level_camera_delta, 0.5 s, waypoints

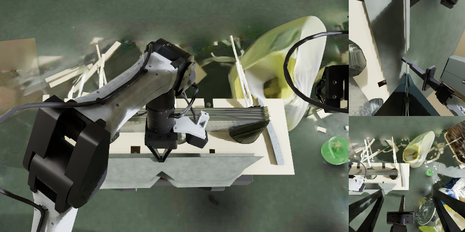R 292 402 232, 0 88 48, 100 -2 3, 98. L -25 629 182, -1 85 -52, 1 -52 -85, 1. Camera 712, 1 91 41, 100 -1 0

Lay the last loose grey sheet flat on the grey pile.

R500500500500500500500 L500502503501500499512
